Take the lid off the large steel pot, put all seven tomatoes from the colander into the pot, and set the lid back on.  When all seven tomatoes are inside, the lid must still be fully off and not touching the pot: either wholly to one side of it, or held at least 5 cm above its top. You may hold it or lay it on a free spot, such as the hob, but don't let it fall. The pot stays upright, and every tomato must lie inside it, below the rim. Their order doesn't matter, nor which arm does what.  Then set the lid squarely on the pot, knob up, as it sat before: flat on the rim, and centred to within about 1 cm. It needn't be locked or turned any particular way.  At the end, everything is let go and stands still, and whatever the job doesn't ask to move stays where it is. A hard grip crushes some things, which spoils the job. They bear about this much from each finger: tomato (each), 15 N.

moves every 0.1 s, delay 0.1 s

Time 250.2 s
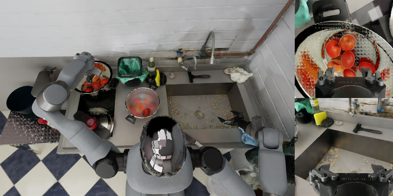C561 R618750361464560572591504542102e624711220 L401749428487595527457519412066e400644324

L534470463501489492500
L535471462500489492500
L535470462500488492500
L534470463500488492500
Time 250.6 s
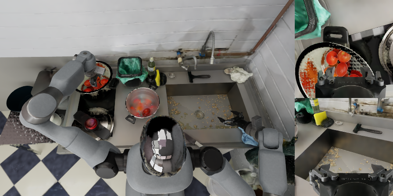C561 R618750361464560572591504542102e624711220 L414735413494596526477524406066e397637310

L534470463500489492500
L534470463501489493500
L534470463501488493500
L534471463500489492500
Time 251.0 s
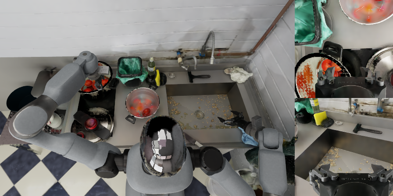C561 R618750361464560572591504542102e624711220 L429721398500596527499527404066e395633297

L533470463501489492500
L532469464501488493500e516481462
L533470464501488493500e524477460
L524474469501489495500
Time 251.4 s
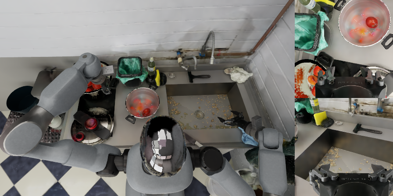C561 R618750361464560572591504542102e624711220 L444708383507596528519526405066e398629283

L521479472500491495500
L512489485500495498500e519488480
L500497497e511493492
L497503499
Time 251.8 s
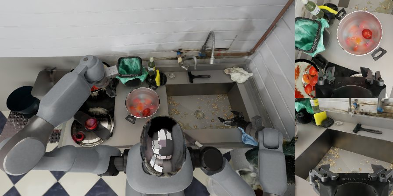C561 R618750361464560572591504542102e624711220 L451700375509595530530526408066e405623272

hold
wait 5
L503502501500501499500e499500502
L509508503499501497500e500499508
L518517506497500495500e502498515
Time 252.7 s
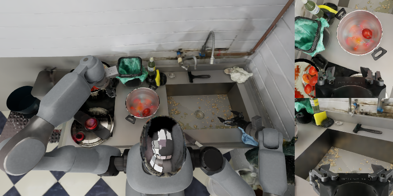C561 R618750361464560572591504542102e624711220 L452701375510595530530526408066e405623273

L526525508496500493500e504497523
L533530509496500492500e505497528
L537536509495498490500e506498533
L540541509494496489500e507499538
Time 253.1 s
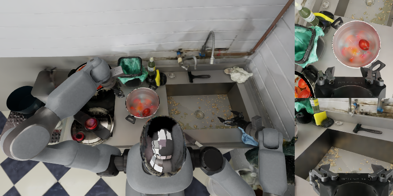C561 R618750361464560572591504542102e624711220 L464711379521594526534517408066e406622283

L540545508493493489500e507501541
L539548506492491489500e507504543
L535550503491489490500e508507544
L530552500490487491500e508510544
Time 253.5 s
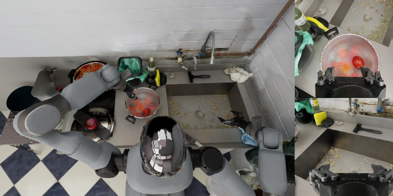C561 R618750361464560572591504542102e624711220 L480730384535591520547502412066e409623299

L525553497489486493500e508513543
L519554493488485496500e507515542
L513552489488485498500e507516538
L508548486489486500500e506516533
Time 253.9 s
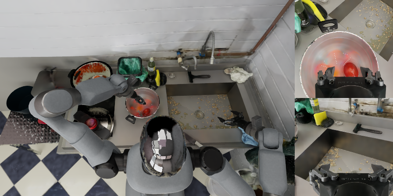C561 R618750361464560572591504542102e624711220 L490751383540591515565484426066e412629316

L504543485490487501500e506515528
L503535484491490502500e505513523
L501526486493493502500e504511517
L501515491496496501500e502506510
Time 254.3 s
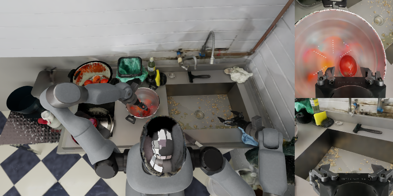C561 R618750361464560572591504542102e624711220 L491767378536593510578476442066e414634327

L501506496e501503504
L502501499
L502500499
hold
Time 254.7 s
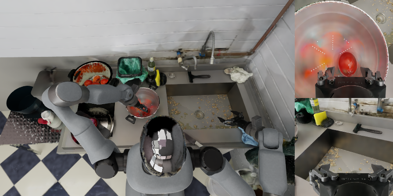C561 R618750361464560572591504542102e624711220 L491770376535593508579475445066e414636329

hold
L503505500497493499500
L504509500494486499500
L503511501496491500500
L502510502
L503510502e509501508
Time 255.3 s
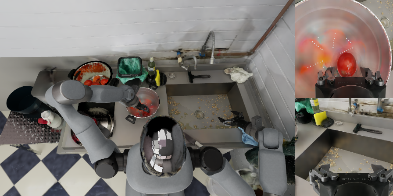C561 R618750361464560572591504542102e624711220 L493773376535593508585471456066e417636332

L504510502e510501508
L503511501
L503511501
L503510501500500500495
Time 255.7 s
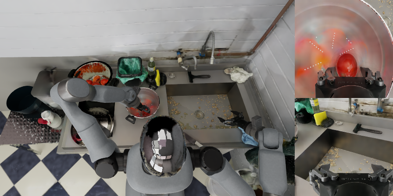C561 R618750361464560572591504542102e624711220 L494777377535593508585471456066e420638335

L503510502501500500495
L502506502501500500493
L501502500500500500493
L501500501500500500493
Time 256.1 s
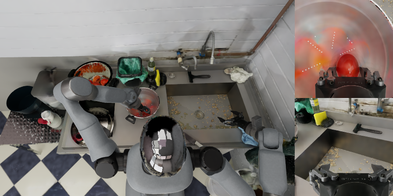C561 R618750361464560572591504542102e624711220 L495781377535593508585472457059e421639338

L500500501500500500493
L500500501500500500493
L500500500500500500493
L500500500500500500493
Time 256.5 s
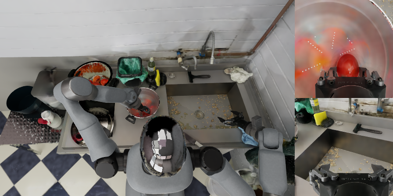C561 R618750361464560572591504542102e624711220 L495781377535593508585472457055e421639338

L500500500500500500495
L500500500500500500506
L499485501
L498470502
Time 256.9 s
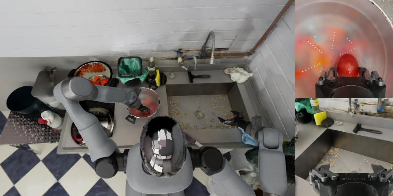C561 R618750361464560572591504542102e624711220 L495780377535593508586472457054e420639336

L491457509502503501500
L484453511502505503500
L472457521503506506500
L463463526504508508500e507479476
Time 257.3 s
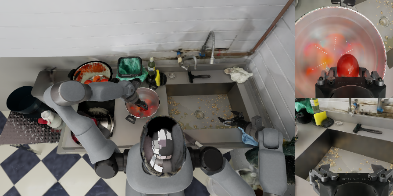C561 R618750361464560572591504542102e624711220 L489764379531595507584476451054e419631327

L459466528504508508500e532469476
L457466528505508509500
L455467528505507509500
L456467527504507508500e527484486
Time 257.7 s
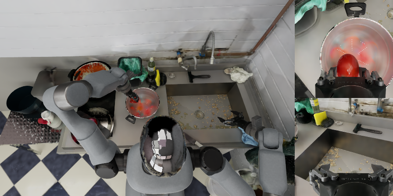C561 R618750361464560572591504542102e624711220 L473751389521597508578488439054e428622318

L457466528504508508500e521489490
L457465529505508509500
L457465528505508508500
L459465527504508508500e515495497
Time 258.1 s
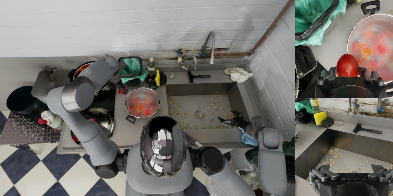C561 R618750361464560572591504542102e624711220 L455738398509599510570501429054e435618314

L458466528504508508500e519495499
L457465528505509509500
L456466527505508508500
L458466526504508508500
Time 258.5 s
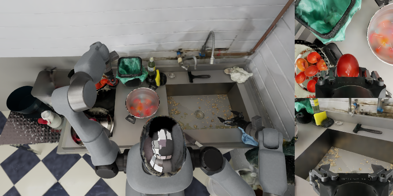C561 R618750361464560572591504542102e624711220 L438725408499599515559512420054e439617314

L458466526504508508500
L458466527505508508500
L457466526504509508500
L457466525504509508500e485507507
